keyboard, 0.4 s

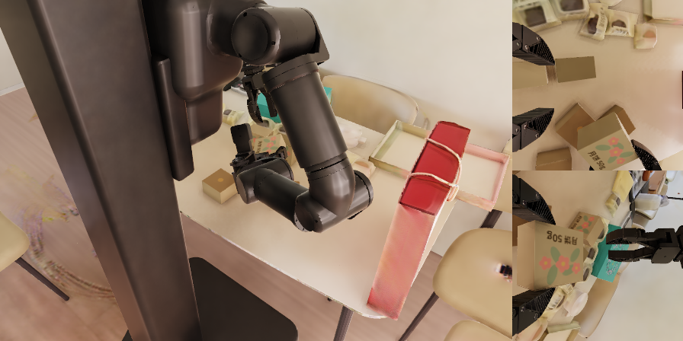R 36 751 973, 28 37 89, 93 -35 -15, 86. L 34 740 1156, 27 89 -37, -67 -10 -73, 64. Camera 905, 0 65 76, 100 0 0

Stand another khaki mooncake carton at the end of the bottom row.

R> a18 r5 w21 i2 q6 l14 x3 L> a15 r35 s12 k2 e7 j5
